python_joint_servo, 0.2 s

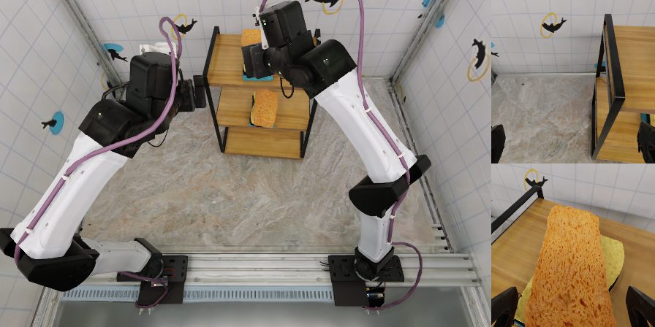R joints 40 112 140 -59 18 10, 424 -19 413, 82 28 -50, 33 -95 1, 78. L joints -36 76 96 -51 -32 -17, 339 176 406, 90 1 -44, 1 -100 -1, 95. Camera -121 2 845, 49 4 -87, 0 -100 -4
right.servo_j([0.706, 1.961, 2.443, -1.031, 0.312, 0.178])
right.gripper.move(0.078)
left.servo_j([-0.626, 1.330, 1.668, -0.882, -0.554, -0.291])
left.gripper.move(0.095)

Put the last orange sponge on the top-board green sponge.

right.servo_j([0.757, 1.817, 2.346, -1.081, 0.359, 0.213])
right.gripper.move(0.096)
